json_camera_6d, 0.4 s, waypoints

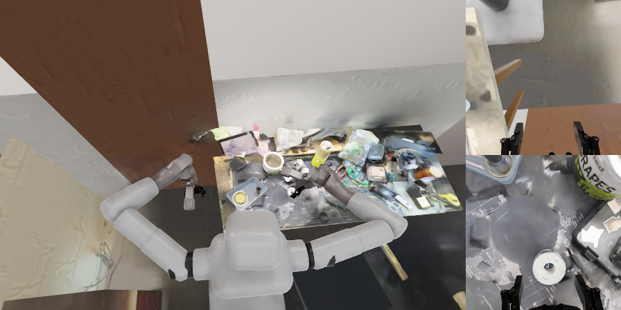R 334 189 1339, -20 37 91, 45 -79 42, 70. L -192 210 1281, 2 60 80, -100 5 -1, 68. Camera 1344, -2 -48 -87
{"right": {"position": [0.334, 0.189, 1.339], "rotation": [-0.870, -0.492, 0.015, 0.452, -0.787, 0.420], "gripper": 0.070}, "left": {"position": [-0.192, 0.210, 1.281], "rotation": [0.041, 0.798, -0.601, -0.999, 0.047, -0.006], "gripper": 0.068}}

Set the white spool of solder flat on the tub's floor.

{"right": {"position": [0.342, 0.189, 1.338], "rotation": [-0.863, -0.506, 0.022, 0.468, -0.780, 0.417], "gripper": 0.070}, "left": {"position": [-0.192, 0.209, 1.281], "rotation": [0.041, 0.798, -0.601, -0.999, 0.047, -0.006], "gripper": 0.068}}
